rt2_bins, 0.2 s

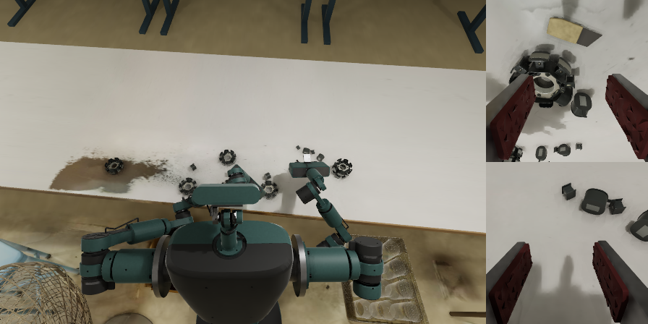R 474 -305 83, 71 2 -71, 2 -100 0, 39. L 352 -82 87, 22 -26 -94, 74 67 -1, 43. Camera -111 -43 1155, 48 1 -88, -1 -100 -1

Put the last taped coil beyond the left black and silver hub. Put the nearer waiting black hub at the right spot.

1 128 128 128 128 128 128 138 128 128 128 128 128 128 129
